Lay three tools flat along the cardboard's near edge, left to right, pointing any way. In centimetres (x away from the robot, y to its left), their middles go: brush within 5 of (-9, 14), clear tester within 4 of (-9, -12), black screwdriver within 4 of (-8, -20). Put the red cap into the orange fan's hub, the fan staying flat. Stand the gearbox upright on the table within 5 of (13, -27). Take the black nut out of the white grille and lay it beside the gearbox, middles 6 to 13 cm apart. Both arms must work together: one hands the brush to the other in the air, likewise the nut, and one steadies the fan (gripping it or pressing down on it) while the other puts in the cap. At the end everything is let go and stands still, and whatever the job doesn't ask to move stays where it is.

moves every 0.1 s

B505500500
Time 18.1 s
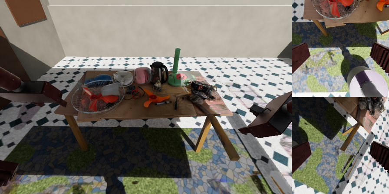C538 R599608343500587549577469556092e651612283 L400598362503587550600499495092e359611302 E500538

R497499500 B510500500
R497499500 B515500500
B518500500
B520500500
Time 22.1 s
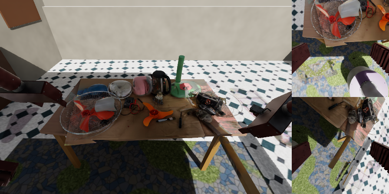C537 R600603345499587549577469556092e653607286 L400593363503587550600499496092e360606302 E500538

B520501500
B520501500
B520501500
B520501500
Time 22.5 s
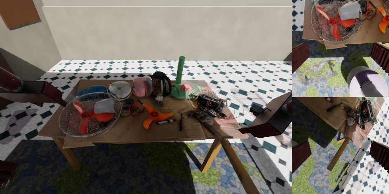C538 R604604344499587549576469557092e658608285 L404594360502587550600499497092e365607299 E500538

B520501500
B521501500
B521501500
B521501500
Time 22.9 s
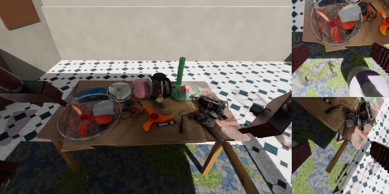C538 R602606343499587549577469556092e655610284 L402596360503587550600499496092e362609300 E500538

B520501500
B520501500
B520501500
B520501500
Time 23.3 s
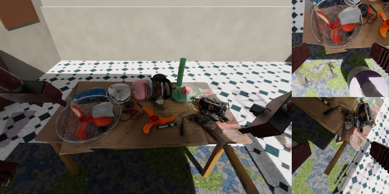C538 R605608343500587549577469556092e657612284 L405598361503587550600499496092e365611301 E500538

B520501500
B520501500
B520501500
B520501500
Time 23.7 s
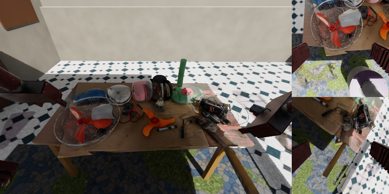C538 R600606344499587549576469557092e654610285 L401596360502587550600499497092e361609299 E500538

B520501500
B520501500
B520501500
B520501500
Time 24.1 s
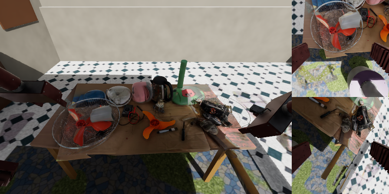C538 R604603341499587549576469557092e657607282 L404593357502587550600499496092e364606296 E500538

B521501500
B521501500
B521501500
B520501500
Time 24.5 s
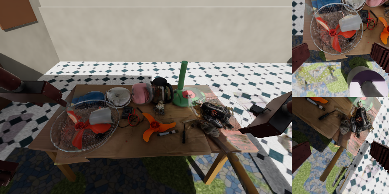C538 R603606347499587549576469557092e656610288 L403596362502587550600499497092e364608301 E500538

B520501500
B520501500
B520501500
B520501500
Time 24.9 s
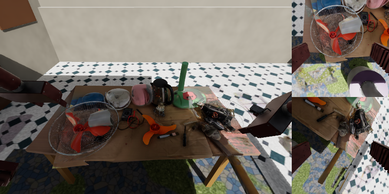C538 R603607343500587549577469555092e655611284 L404597363503587550600499495092e363610303 E500538

B520501500
B520501500
B520501500
B520501500
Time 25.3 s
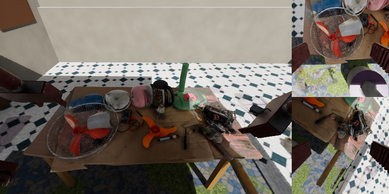C537 R602605345500587549577469556092e655609285 L403594363503587550600499496092e362607302 E500538

B520501500
B520501500
B520501500
B520501500
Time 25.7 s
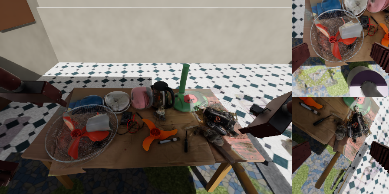C538 R603607343499587549576469557092e657611284 L404597359502587550600499497092e364610299 E500538

B520501500
B520501500
B521501500
B521501500
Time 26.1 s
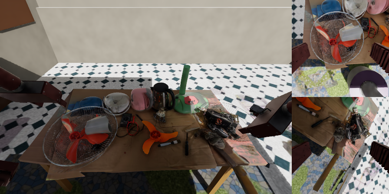C538 R601608345499587549576469556092e654612286 L402597362503587550600499496092e362610302 E500538

B521501500
B520501500
B520501500
B520501500
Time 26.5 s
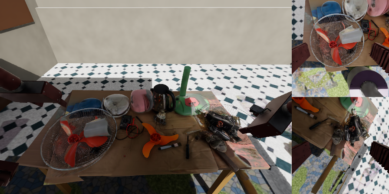C539 R603605344499587549577469556092e656609285 L403595361503587550600499496092e363608301 E500538

B520501500
B520501500
B520501500
B520501500
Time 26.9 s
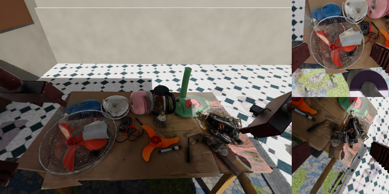C537 R602603344499587549577469556092e655608285 L402593361503587550600499496092e362606301 E500538

B520501500
B520501500
B520501500
B520501500
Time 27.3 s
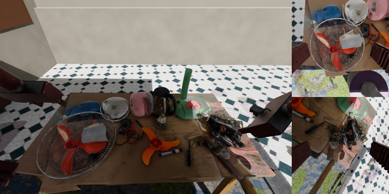C538 R601609344499587549576469557092e654613285 L401599359502587550600499497092e362612298 E500538

B521501500
B521501500
B521501500
B520501500
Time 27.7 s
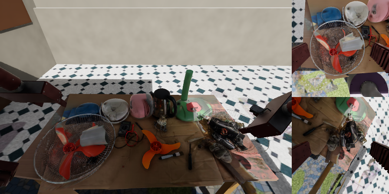C538 R603606347499587549576469557092e657610289 L404595363502587550600499497092e364608302 E500538

B520501500
B520501500
B520501500
B520501500
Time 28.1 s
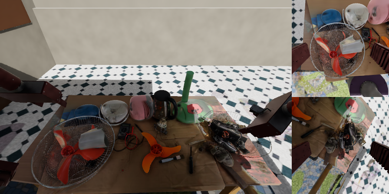C538 R602607339499587549576469557092e656611280 L403597355502587550600499497092e363610294 E500538

B520501500
B520501500
B520501500
B520501500
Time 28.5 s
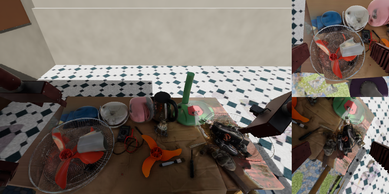C538 R602607344500587549577469556092e654611285 L402597362503587550600499496092e362610302 E500538

B520501500
B520501500
B520501500
B520501500
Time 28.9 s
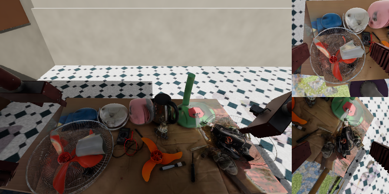C537 R600606348499587549577469556092e653610289 L401595366503587550600499496092e361608305 E500538

B516501500
B511501500
B506501500
hold
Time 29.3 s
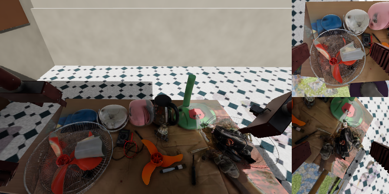C538 R600606343499587549576469557092e653610284 L401595360502587550600499497092e361608299 E500539

hold
hold
hold
E500602
E500602
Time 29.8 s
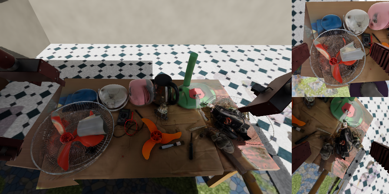C547 R601605341499587549576469556092e654609282 L402595358503587550600499496092e362608298 E500547

E500561
E500515
hold
hold
R488510501500495502500 L508511496498503501500
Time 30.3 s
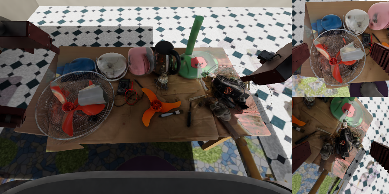C558 R598604340498587549576469557092e652609280 L399594357503587550600499496092e359607296 E500558

R477519503499491505500 L516522492497505502500
R463531505498486508489 L526536487495509502488e493510488
R454538506498482509489 L532545484493512503488e492511485
R451542505497480510489 L533548482492512504487
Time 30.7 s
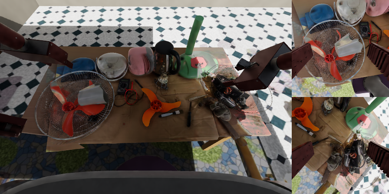C558 R582617343478586545564478574081e649617274 L410610351505591542598503482080e358612292 E500558

R450542506497480510492 L535548481493512504490
R450542506497480511489e481528484 L535549481493512504488
R450542505497479511491e478526487 L534549482492512503490e505513491
R450542505497479511490 L535548482492513503488e507512492
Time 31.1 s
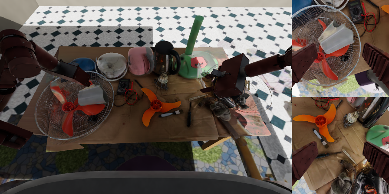C558 R561634346453582531539488591068e642628268 L425630344507595531593505464065e362618288 E500558

R450541505497479511492 L534548482493513504490
R450541505496480511489 L535549482493512504488
R450540505496480511491 L535549481492512504490
R449540505497480511490 L535548481492513503488
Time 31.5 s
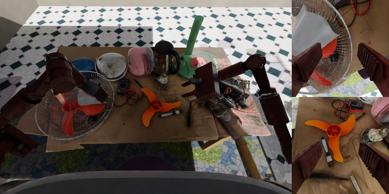C558 R540652348434574509510497599054e630634270 L440650336506598519584505446050e368624286 E500558

R450540506497480511492 L534547482493513503490
R450539506497480510490 L534548482493512504488
R450537506497481510492 L535548482492512504490
R460529504498485508493 L535547482493512504488
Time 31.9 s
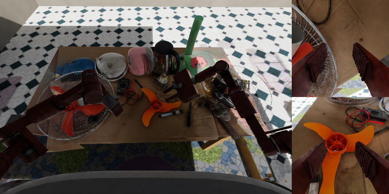C558 R521669351424564486482500598043e614636278 L454670329503600508573503431035e377628285 E500558

R470521503498490506495 L534546482493512503490e529511498
R485510502499495503500 L526536486494509502492
R495502500 L520526489496506502494
L510513495498503501500
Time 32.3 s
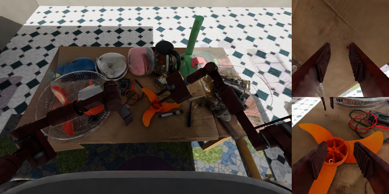C558 R515673351423560480475500597040e607635282 L464684324500600500564500423026e385631284 E500558

L503503498
hold
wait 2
L501505496
L502510491
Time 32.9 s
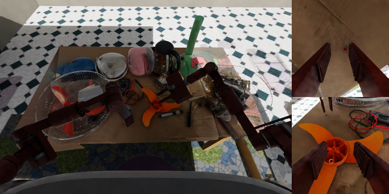C558 R515673351423560480475500597040e607635282 L465686322500600500564500423026e386632284 E500558

L502512492
L501512496
L500506499
hold
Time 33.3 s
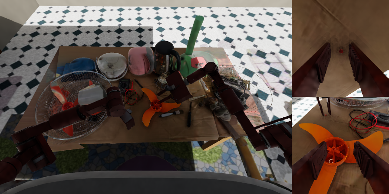C558 R515673351423560480475500597040e607635282 L466689321500600500564499423026e386633282 E500558

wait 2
L501501499
L501502499
L501502499
hold
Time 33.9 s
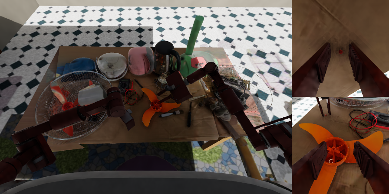C558 R515673351423560480475500597040e607635282 L466689320500600500564499423026e386633282 E500558

L500501500
L500502500
L500502500
L500502500
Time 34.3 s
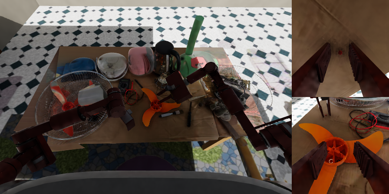C558 R515673351423560480475500597040e607635282 L466690320500600500564499423026e386633282 E500558

L500502500
L500502500
L500502500
L500502500
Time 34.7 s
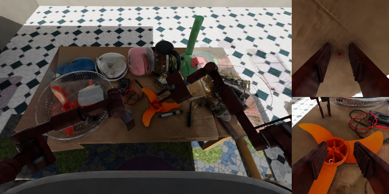C558 R515673351423560480475500597040e607635282 L466691320501600500564499423026e386633281 E500558

L500502500
L500500500
L500500500
L500500500
L500498499
L500498499
hold
L500499500500500500475
L500499500500500500475
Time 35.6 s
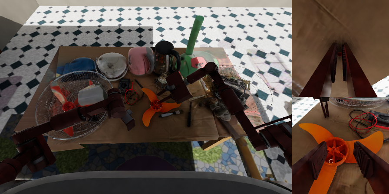C558 R515673351423560480475500597040e607635282 L466691320500600500564500423006e386633281 E500558

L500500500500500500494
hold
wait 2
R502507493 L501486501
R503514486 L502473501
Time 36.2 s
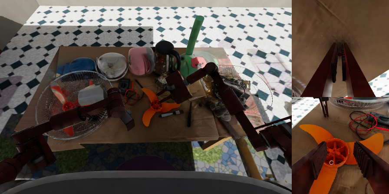C558 R514673349423560480475500597040e607636281 L465688320500600499564499423002e387633282 E500558

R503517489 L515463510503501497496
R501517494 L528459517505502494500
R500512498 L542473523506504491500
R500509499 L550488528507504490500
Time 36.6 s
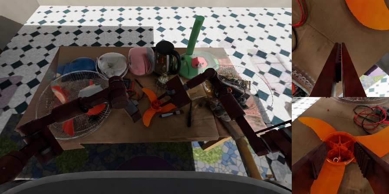C558 R515679347423560480475500597040e608638278 L479675328510599506561499421000e392629288 E500558

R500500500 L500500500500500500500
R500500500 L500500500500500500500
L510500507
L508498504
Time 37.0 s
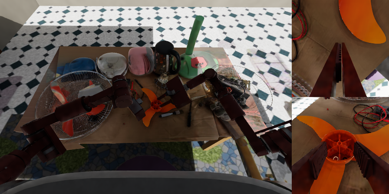C558 R515679347423560480475500597040e608638278 L482675329513599507560498420000e394629289 E500558

hold
hold
L491506496499499502514
L482511491498499504508
L472518485496498506511
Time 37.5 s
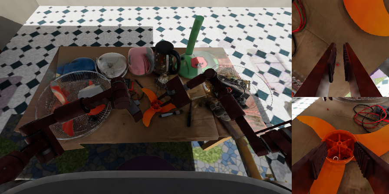C558 R515679347423560480475500597040e608638278 L479677328509599506561499421010e393630288 E500558

L465522481495497507509
L470519484496498506510
L478514488497499504506
L489507494
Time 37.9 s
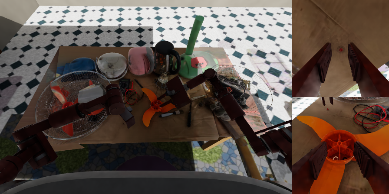C558 R515679347423560480475500597040e608638278 L466685321501600501563500423024e387632283 E500558

L497502498
hold
hold
L500506499
L500512498
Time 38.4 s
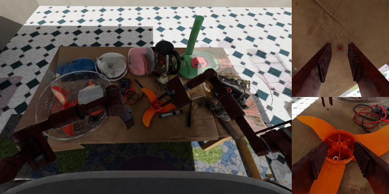C558 R515679347423560480475500597040e608638278 L466686320501600500563500423024e386632283 E500558

L500514498
L499513498
L499507499
hold
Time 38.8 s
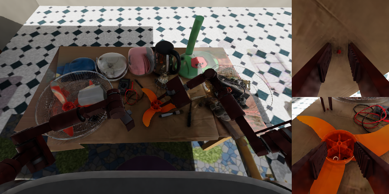C558 R515679347423560480475500597040e608638278 L466690320501600500563500423024e385633281 E500558

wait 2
L500501501
hold
L500501501
L500502501
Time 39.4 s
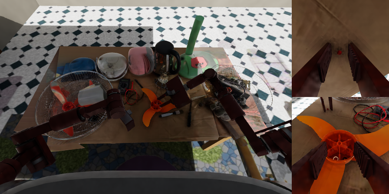C558 R515679347423560480475500597040e608638278 L466691320501600500563500423024e385633281 E500558

L500503501
L500503501
L500502500
L500500500
hold
L500500500
L500499499
hold
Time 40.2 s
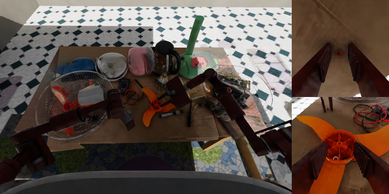C558 R515679347423560480475500597040e608638278 L466691320501600500563500423024e385633281 E500558

L500500500500500500476
L500500500500500500476
L500500500500500500495
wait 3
L501486501
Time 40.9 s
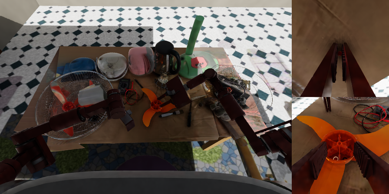C558 R515679347423560480475500597040e608638278 L465690320500600500563500423005e386633282 E500558

L502473501
L516464509502501497496
L529459516504502494496
L542472523506503491496
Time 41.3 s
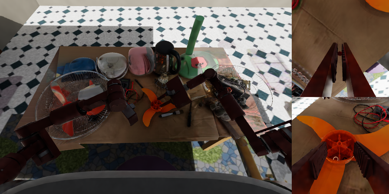C558 R515679347423560480475500597040e608638278 L474677325506600504562499421005e391630287 E500558

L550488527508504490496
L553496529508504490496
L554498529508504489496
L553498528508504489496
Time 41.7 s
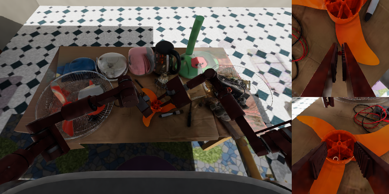C558 R515679347423560480475500597040e608638278 L496675336522596514557499418005e399628290 E500558

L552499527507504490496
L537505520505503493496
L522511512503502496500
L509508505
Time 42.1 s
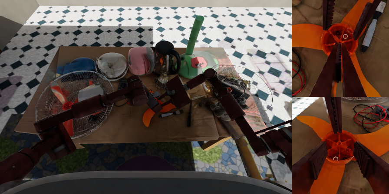C558 R515679347423560480475500597040e608638278 L509677344532593519554499416000e405628291 E500558

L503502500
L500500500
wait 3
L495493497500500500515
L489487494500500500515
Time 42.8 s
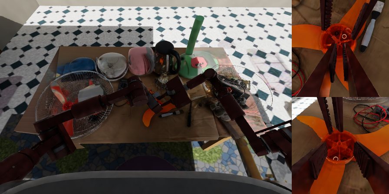C558 R515679347423560480475500597040e608638278 L508676343532593520553500415012e404628290 E500558

L480488491500500500529
L475490489500500500522
L476494490500500500520
L480497492500500500513
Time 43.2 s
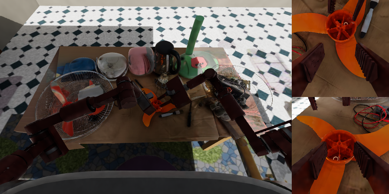C558 R515679347423560480475500597040e608638278 L499672339532593520553500415048e397629289 E500558

L489500495
L497500499
L500500500
hold
L491503498504498495500
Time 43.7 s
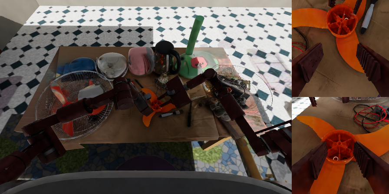C559 R515679347423560480475500597040e608638278 L497672338533592521553500415050e392631285 E500558

L482506496508497490500
L468512492512496484490
L460514490515495479490
L455518488515494478489
